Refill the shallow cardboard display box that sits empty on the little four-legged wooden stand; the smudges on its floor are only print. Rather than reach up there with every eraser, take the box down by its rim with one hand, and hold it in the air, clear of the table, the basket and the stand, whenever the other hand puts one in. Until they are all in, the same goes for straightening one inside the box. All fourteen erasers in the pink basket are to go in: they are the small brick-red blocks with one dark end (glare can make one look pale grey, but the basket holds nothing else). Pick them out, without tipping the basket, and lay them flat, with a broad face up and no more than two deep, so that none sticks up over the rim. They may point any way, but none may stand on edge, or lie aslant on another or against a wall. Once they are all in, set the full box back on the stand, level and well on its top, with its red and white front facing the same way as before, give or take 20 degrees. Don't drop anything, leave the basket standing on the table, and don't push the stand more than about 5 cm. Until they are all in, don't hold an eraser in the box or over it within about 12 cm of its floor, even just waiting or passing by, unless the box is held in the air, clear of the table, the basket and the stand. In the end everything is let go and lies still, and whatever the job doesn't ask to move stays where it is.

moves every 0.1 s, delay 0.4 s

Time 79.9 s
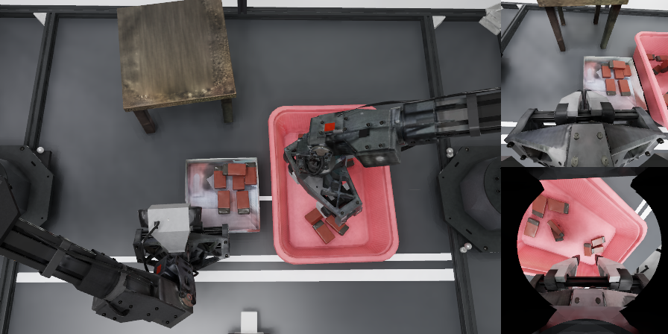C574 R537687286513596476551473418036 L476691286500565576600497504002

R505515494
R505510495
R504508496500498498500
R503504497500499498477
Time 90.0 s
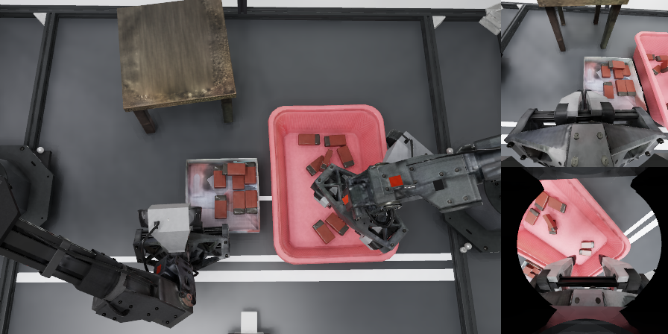C574 R546682278499600497572499430056 L476691286499565576600496504002

R501530498499502498500
R502529499499502498500
R502527499
R501528500500502498500
R501527500
R502524500
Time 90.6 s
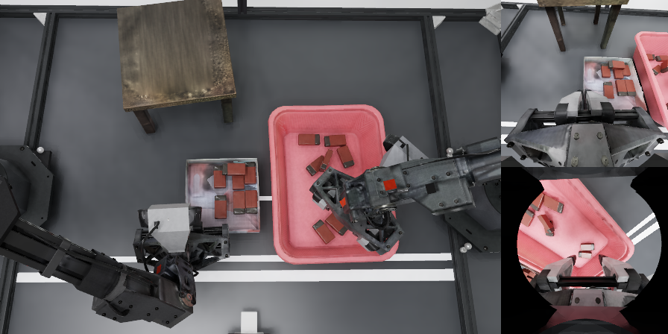C574 R546686278499600497571499430056 L476691286499565576600496504002

R502518500
R502514500
R502509500
R502506500
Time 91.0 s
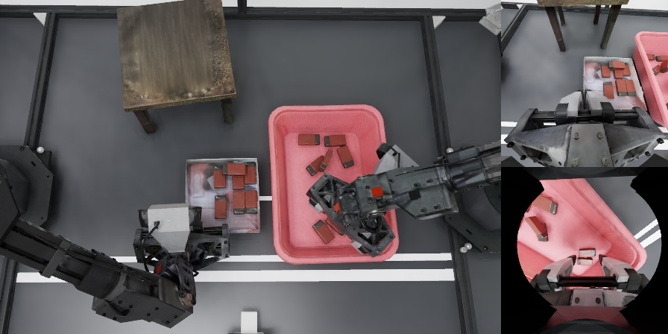C574 R546696278499600497570498429056 L476691286499565576600496504002

R502502500500499500478
R501499500500499501478
R501499500500499500487
R501499500500500500491
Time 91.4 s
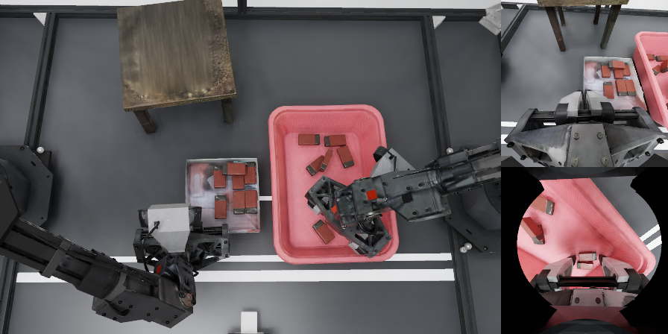C574 R546699278499600497570498429056 L476691286499565576600496504002

R498484500500500501491
R495468500500500501491
R494450500
R494439501
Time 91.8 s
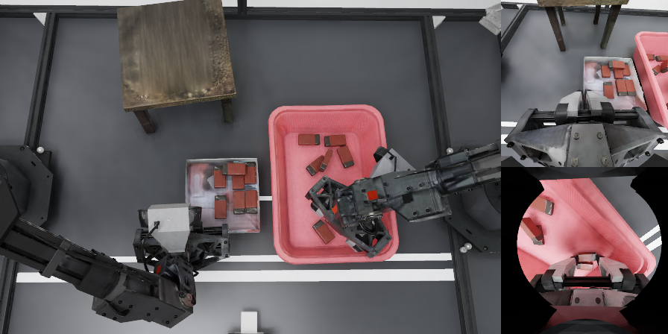C574 R546699278499600497570498429043 L476691286499565576600496504002

R488448503
R480461506500500501490
R483479506
R490490505
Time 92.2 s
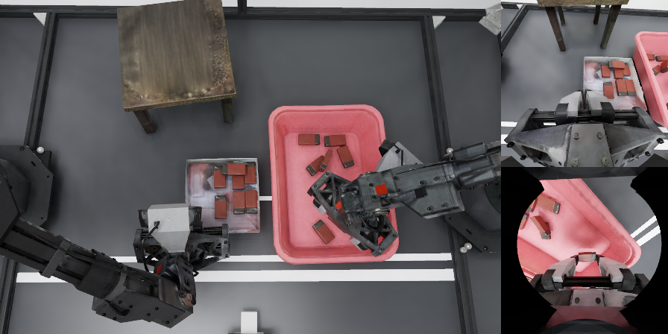C574 R546689278499600497570498429043 L476691286499565576600496504002

R495497503
R496499503
R495499503
R495499503
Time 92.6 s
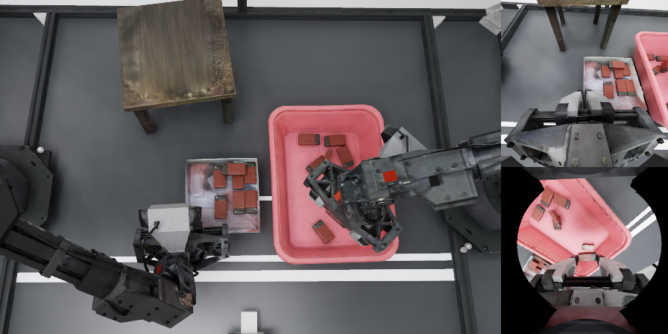C574 R542677278499600497570499429043 L476691286499565576600496504002

R496499503
R498500501
hold
hold
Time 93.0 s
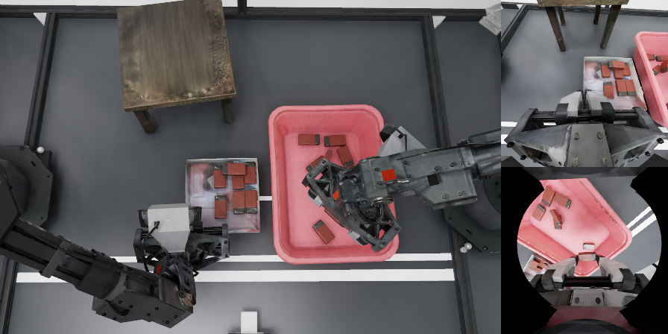C574 R542677279499600497571499429043 L476691286499565576600496504002

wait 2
R486500505499495500490
R471500509498489501490
R466500510498488501490
R465500511499488501490
R464499511499486501490
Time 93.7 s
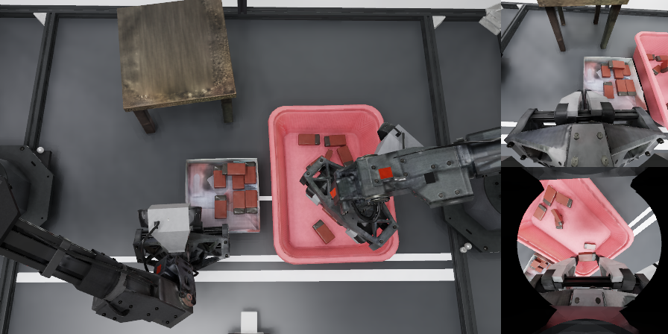C574 R541677279499600497570499429043 L476691286499565576600496504002

R467499511499487501490
R465498512499487501490
R463498512499485501490
R470497509499488502490
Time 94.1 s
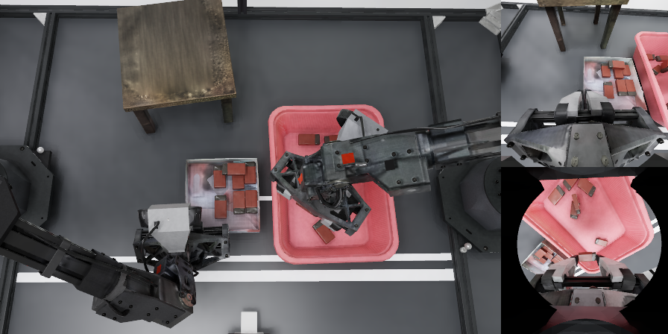C574 R529677283498600495582498443043 L476691286499565576600496504002

R470497509499486502490
R465497510498483502490
R475496507499488502490
R477496507499488502490
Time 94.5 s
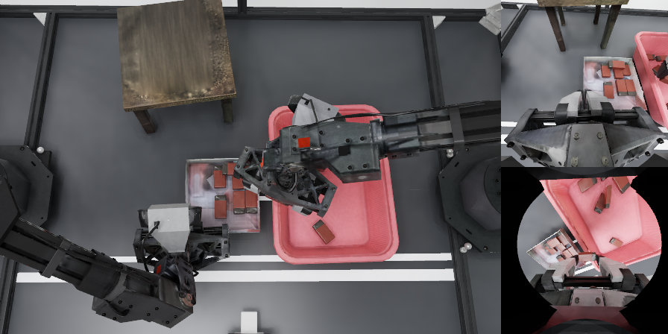C574 R517677288499600493591498459043 L476691286499565576600496504002

R473494507499484503490
R473500508499483503490
R476505507499485503490
R488513505499491502490
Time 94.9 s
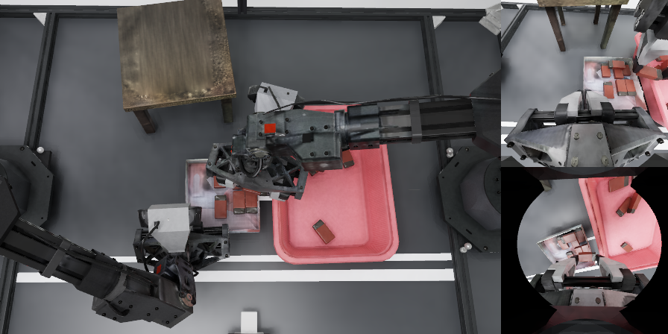C574 R508678291499600492597499474043 L476691286499565576600496504002

R498518501499496501490
R501516501
R503514501
R502509502
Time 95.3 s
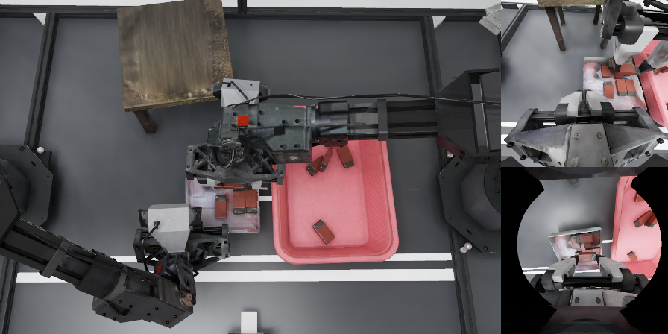C574 R499681295500599490600500496043 L476691286499565576600496504002

R502505502
R502501501
R502499500
R501496501500500501514
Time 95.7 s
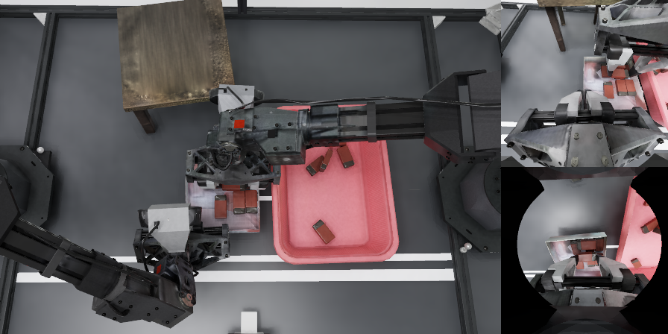C574 R498687296499599489600500498043 L476691286499565576600496504002

R499493502501500501505
R498483501501501502500
R498474500
R498464501500501503500
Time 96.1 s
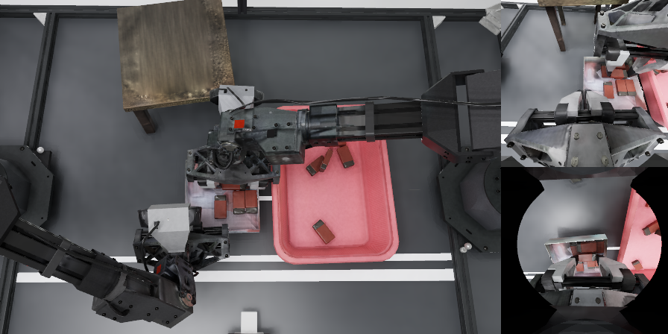C574 R498688296499599489600501498044 L476692285499565576600497504002

R498456501501501504500
R511460494501494504500
R524469486502488504500
R527478484502486504500
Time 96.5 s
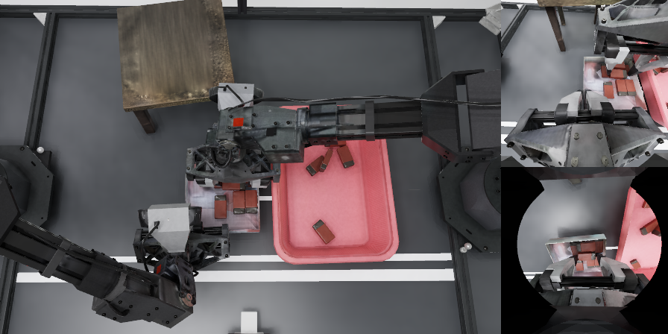C574 R499686296501599490600499498048 L476691286499565576600497504002

R531486478502485503500
R534490476502484503500
R533491478502485502500
R534491478501484503488
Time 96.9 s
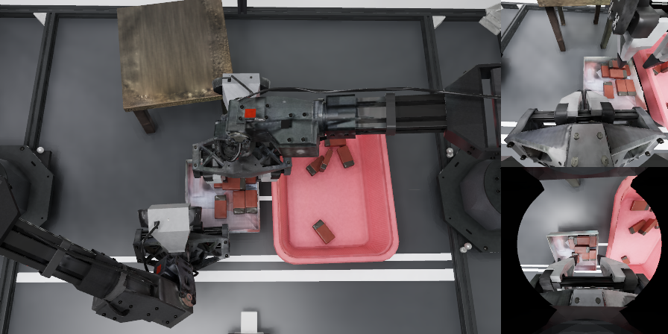C574 R503678296500600491600500505048 L476691286499565576600497504002

R537492479502484502488
R533493481502486503493
R534496480502485502500
R533496481501485502500
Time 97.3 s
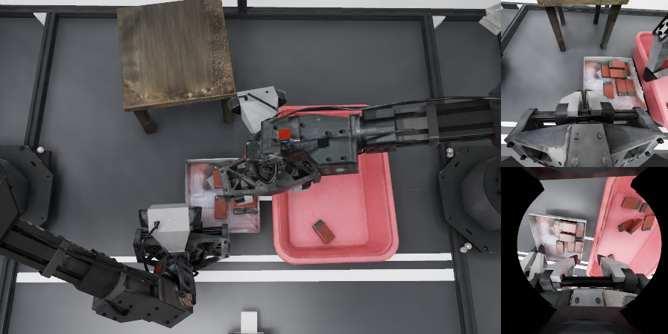C574 R514678290502600493597500524045 L476691286499565576600497504002

R531497483501486502500
R522497487501491502500
R517500490501492502500
R516503491501492501500
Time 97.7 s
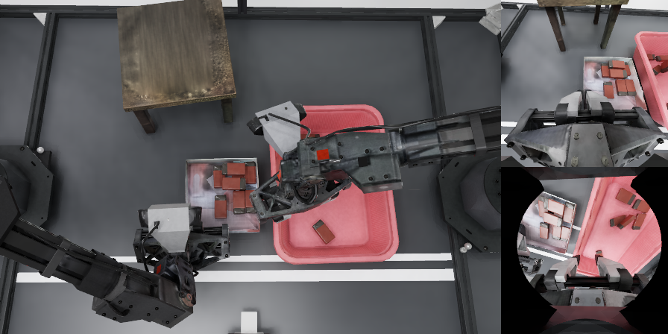C574 R526678284502600495592500540036 L476691286499565576600497504002

R515505492501493501500
R513504492501494501500
R511502493500495501500
R510501494500495501500
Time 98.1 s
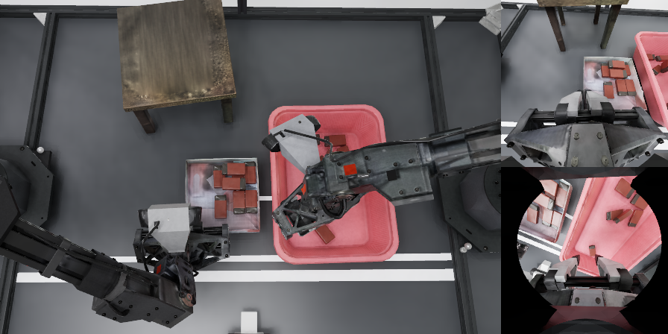C574 R533679281502600496586500550036 L476691286499565576600497504002

R509501494500495501500
R509502493500495501500
R509501493500495501500
R507500494500497501500
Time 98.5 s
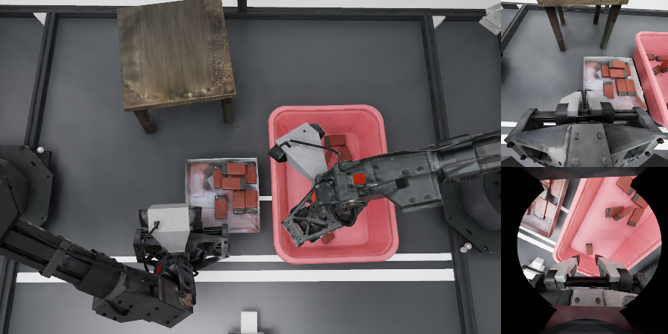C574 R536681280503600497583499555036 L476691286499565576600497504002

R504498496
R503497496
R504497496
R504497496
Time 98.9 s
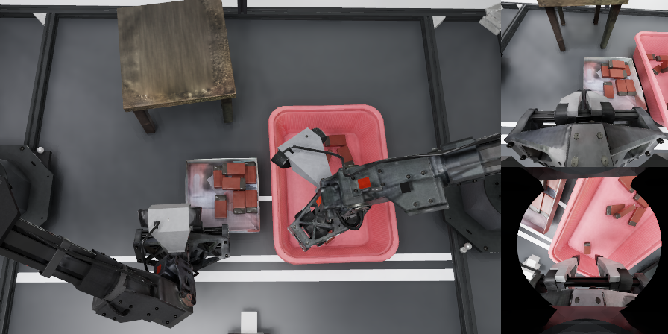C574 R538683279504600497581499559036 L476691286499565576600497504002

R504497497
R503498497
R501499499
hold
hold
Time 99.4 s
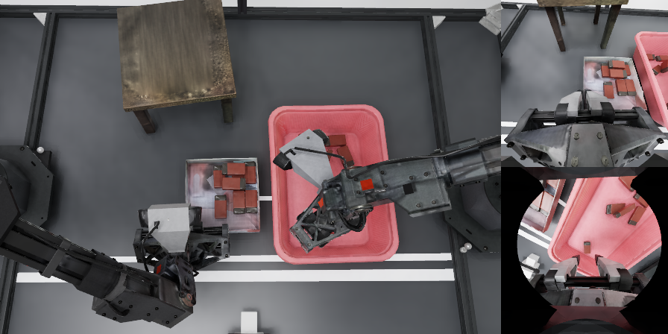C574 R539682278503600497580499559036 L476691286499565576600497504002

hold
R501515500
R502531499501501499500
R502530499
R502530499
R502531500
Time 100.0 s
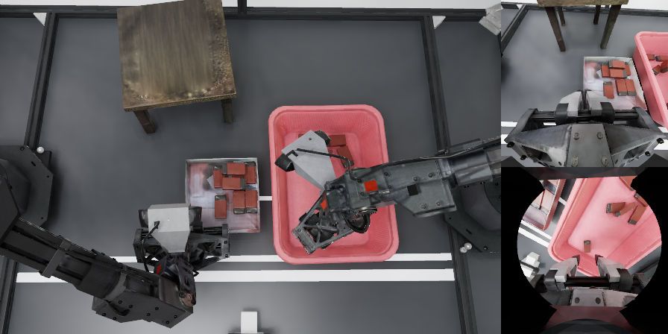C574 R539682278502600497580500560036 L476691286499565576600497504002

R503530500
R502527500
R502521500
R503517500
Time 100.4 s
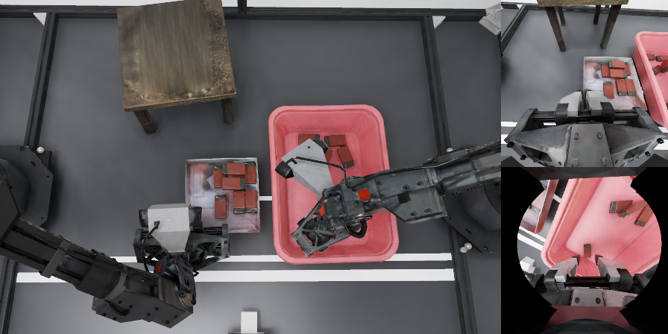C574 R539690277502600498580500560036 L476691286499565576600497504002

R503511500
R503508500
R501504500500500499477
R501502501500500500477
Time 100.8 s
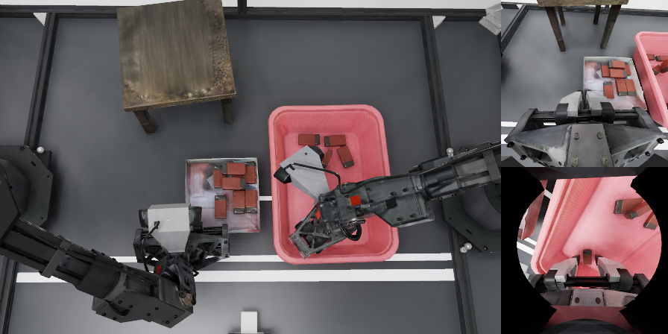C574 R539698278501600498580500560036 L476691286499565576600497504002

R501501501500500500487
R501500501500500500491
R498485500500500500491
R495469500500501501491
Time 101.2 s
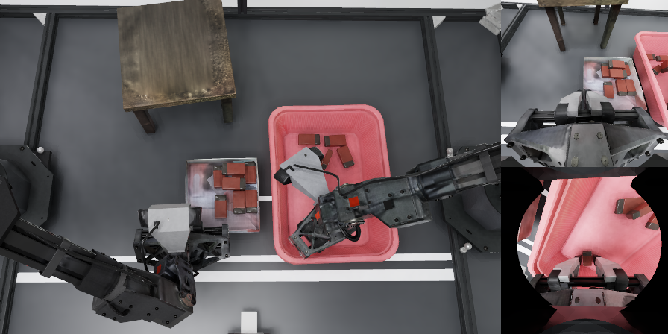C574 R539699277502600498580500560026 L476691286499565576600497504002

R493450500
R493437501
R487447502
R480461505500500500490
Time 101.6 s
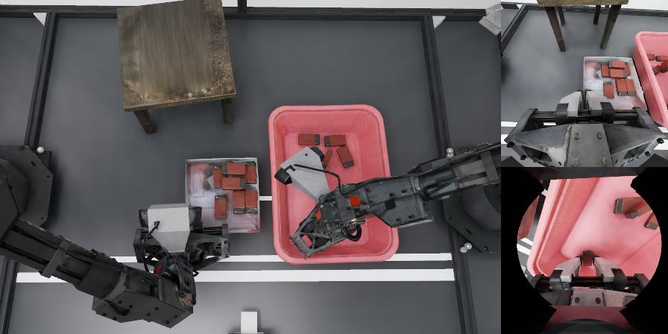C574 R540697278503600498580499560022 L476691286499565576600497504002

R482478505
R489490505
R494497504
R495498503
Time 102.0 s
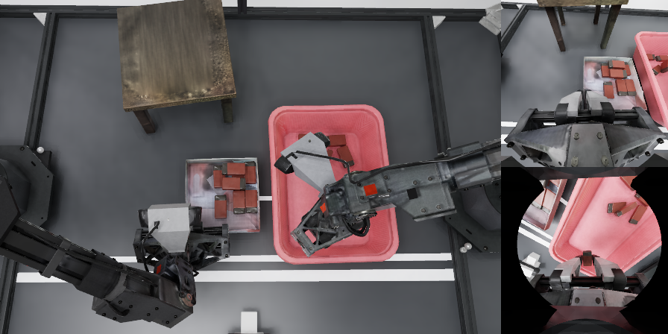C574 R538681277502600498580500560022 L476691286499565576600497504002

R495498503
R497499503
R498500501
hold
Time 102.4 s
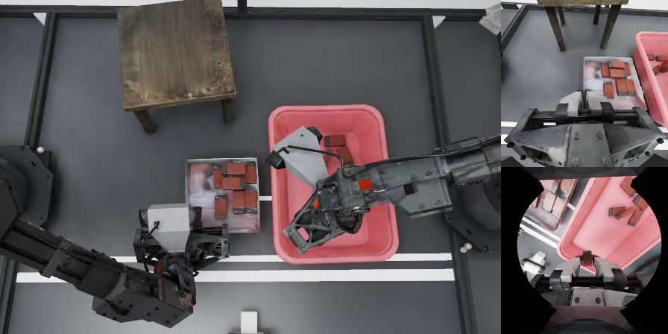C574 R535677278502600498580499560022 L476691286499565576600497504002

hold
hold
hold
R488500504498508502490
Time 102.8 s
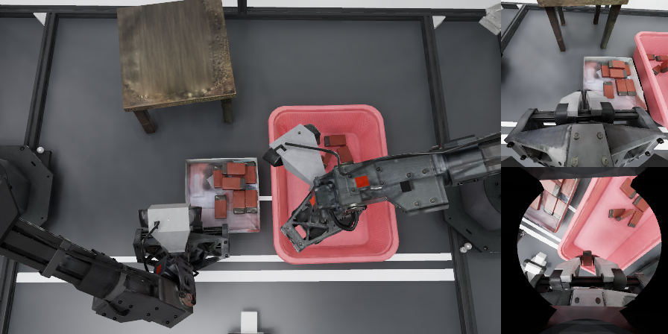C574 R534677278502600498580499560022 L476691286499565576600497504002

R477500507496516503490
R470500509494522503490
R468499510494523503490
R468499509494523503490
R469499509494523503490
R469499509494522503490
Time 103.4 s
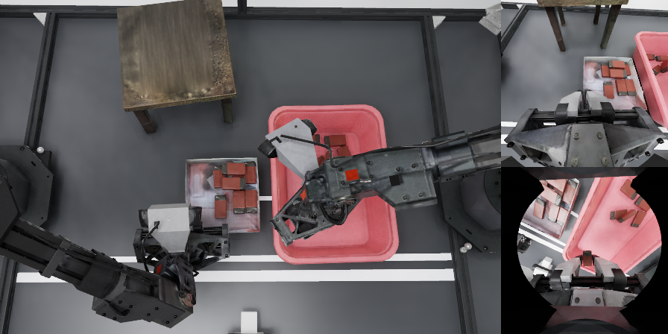C574 R529677280500600495586502550022 L476691286499565576600497504002

R469499509495522503490
R466498511496517502490
R463499512497511501490
R473498509498506500490
